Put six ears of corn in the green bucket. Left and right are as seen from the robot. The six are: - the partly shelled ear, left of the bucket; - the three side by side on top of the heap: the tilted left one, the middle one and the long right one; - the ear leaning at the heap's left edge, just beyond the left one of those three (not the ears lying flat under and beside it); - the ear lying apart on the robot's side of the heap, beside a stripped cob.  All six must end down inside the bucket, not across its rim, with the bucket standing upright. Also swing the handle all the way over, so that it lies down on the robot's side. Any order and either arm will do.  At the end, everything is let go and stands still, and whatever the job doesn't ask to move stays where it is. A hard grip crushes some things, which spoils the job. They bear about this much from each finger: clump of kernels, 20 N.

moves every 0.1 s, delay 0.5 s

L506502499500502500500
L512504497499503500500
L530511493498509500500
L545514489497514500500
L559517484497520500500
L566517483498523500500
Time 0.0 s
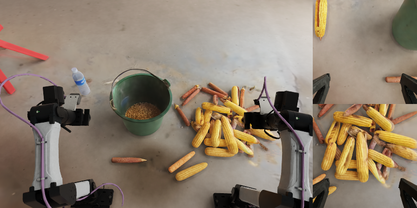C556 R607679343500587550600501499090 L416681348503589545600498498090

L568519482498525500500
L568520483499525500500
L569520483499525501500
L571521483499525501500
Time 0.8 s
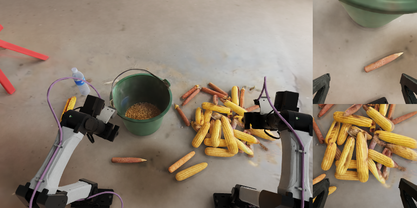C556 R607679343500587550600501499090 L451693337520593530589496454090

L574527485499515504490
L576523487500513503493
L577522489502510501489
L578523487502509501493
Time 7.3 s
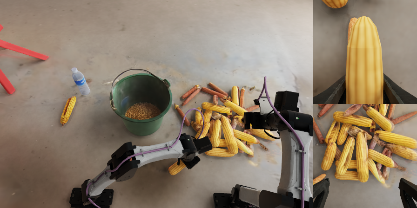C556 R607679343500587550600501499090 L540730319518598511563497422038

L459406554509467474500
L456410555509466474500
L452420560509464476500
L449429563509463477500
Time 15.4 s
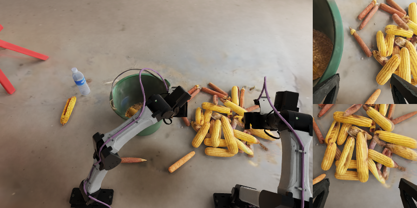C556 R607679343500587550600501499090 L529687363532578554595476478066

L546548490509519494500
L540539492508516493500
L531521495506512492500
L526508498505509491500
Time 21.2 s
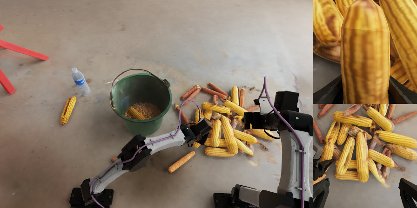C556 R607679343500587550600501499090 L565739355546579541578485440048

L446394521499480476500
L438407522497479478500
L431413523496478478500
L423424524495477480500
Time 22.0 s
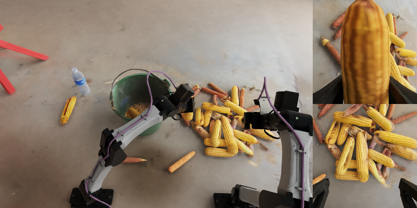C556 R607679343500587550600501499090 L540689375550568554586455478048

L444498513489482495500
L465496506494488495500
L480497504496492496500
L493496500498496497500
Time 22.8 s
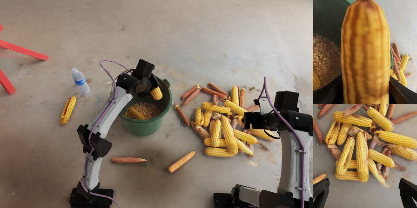C556 R607679343500587550600501499090 L497680394531574559579445528048

L497489501503498498500
L498489501503499498500
L498491501503499498500
L498491501503499498500
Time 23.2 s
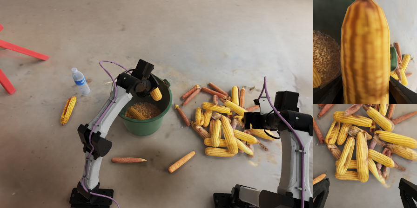C556 R607679343500587550600501499090 L497681394531576557578446530048

L498491501503499499500
L499491499
L499491498
L498492498
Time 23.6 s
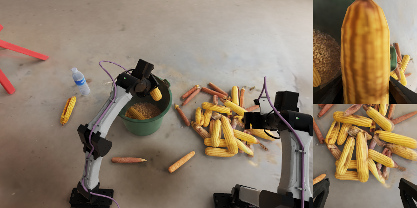C556 R607679343500587550600501499090 L497681394531576557578445531048

L499493498
L499496499
hold
L501503500
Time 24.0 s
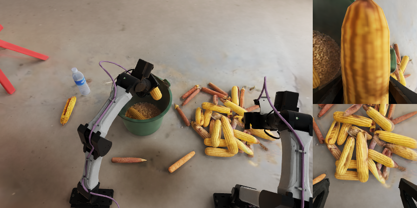C556 R607679343500587550600501499090 L497681394531576558577444531048

L501503500
L501503500
L501503500
L501503500
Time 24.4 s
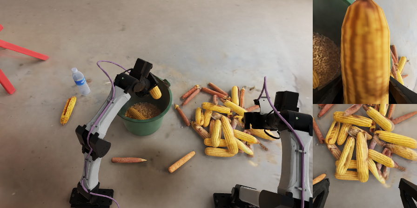C556 R607679343500587550600501499090 L496678394532574560576443530048

L501503500
L501503500
L501503500
L501503500
L495510500495499500500
L490517500492497500500
L487539499485495501500
L485560501478493503500
L490587500471492505500
L496606497466492506500
L501611494466492506500
L502605491468492505500
L502590493474493504500
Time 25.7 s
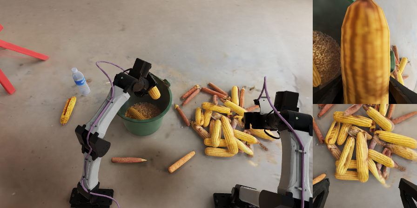C556 R607679343500587550600501499090 L494679394531575558576443533048

L501577495479494503500
L500561497484495502500
L498551497488496501500
L495540494490497502500
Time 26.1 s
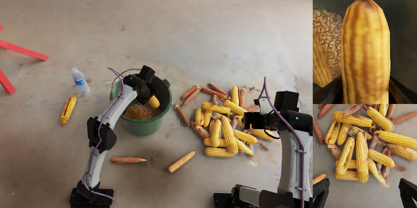C556 R607679343500587550600501499090 L493710395520591536575463554048

L494533491491498502500
L493528490491498502500
L493525489491498503500
L493522489491499502516
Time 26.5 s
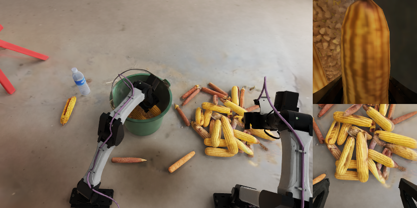C556 R607679343500587550600501499090 L494733395514597520573476564048

L493520489491499502516
L493520489492499502511
L492520489491499503500
L492520489491499503500
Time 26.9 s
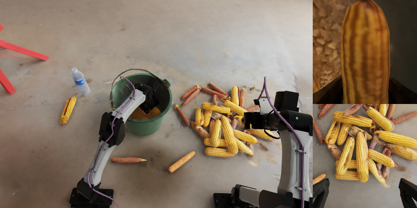C556 R607679343500587550600501499090 L494738396514597519572477565048

L493517490492499503500
L494502490496503502500
L493489489497506503500
L487465489502512503500
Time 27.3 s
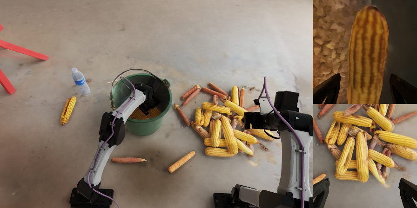C556 R607679343500587550600501499090 L495738396515597518572477565063

L482442489506517502500
L474417492512520501500
L469396497518521500500
L465387503524521499500
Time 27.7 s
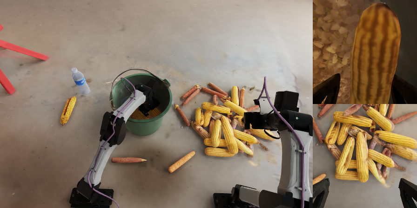C556 R607679343500587550600501499090 L494742395514598515572479567063

L464389505527521500500
L460396506529521502500
L457402506529521505500
L449409505529520508500
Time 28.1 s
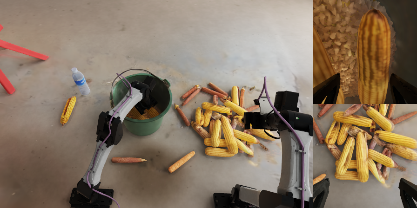C556 R607679343500587550600501499090 L490735393513598513579481558063

L443413505528519510500
L435432502523517513500
L429447501518515515500
L424473499510513516500
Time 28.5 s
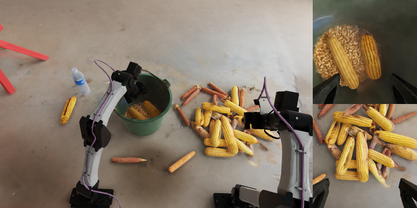C556 R607679343500587550600501499090 L476702395519592533587468537063

L422492499505512516500
L423508499500512515506
L426518499497512514506
L431526499496513512505
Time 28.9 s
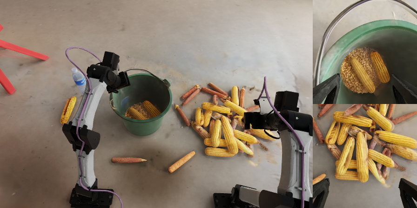C556 R607679343500587550600501499090 L455684399517586549594471519063

L435539502493514510500
L436551503491515508500
L436554505492515507500
L437553503493515506500
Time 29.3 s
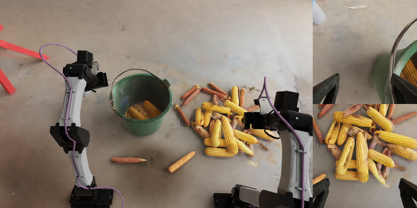C556 R607679343500587550600501499090 L430685399508588547597482515065

L437550504496516506500
L438550506498516505500
L438549506500515504500
L446541507502513504500
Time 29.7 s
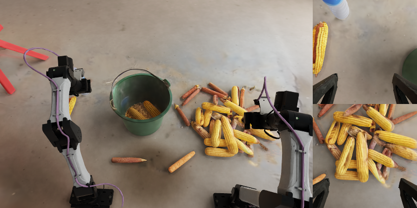C556 R607679343500587550600501499090 L403699398503593535599493510070

L453532508504512504500
L468516510506510504500
L479506512507508504500
L490497513507506503500
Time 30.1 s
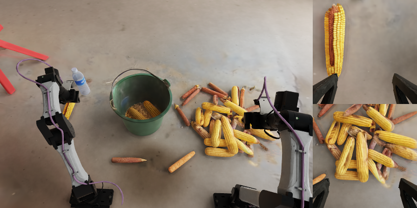C556 R607679343500587550600501499090 L383717395503597524600496503070

L496492514507505503500
L498492513507504502500
L499493512506503502500
L499493511506503501500
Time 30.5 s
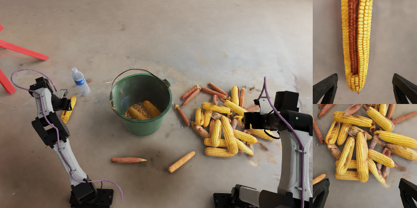C556 R607679343500587550600501499090 L366735393505598518600496496070

L500493510505503501500
L500493509504502501500
L500494507503502501500
L500495505
